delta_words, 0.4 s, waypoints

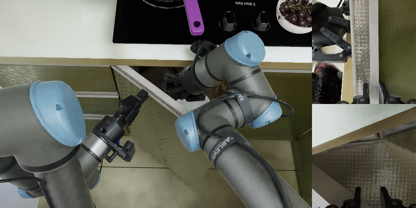R 41 760 375, -46 88 11, 84 47 -26, 30. L -38 758 369, 64 1 77, -1 100 -1, 18. Camera 694, 0 91 41, 100 0 0

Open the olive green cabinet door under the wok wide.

R left 5 up 1 near 5 tipleft 1 open 1 L left 18 near 3 cw 1
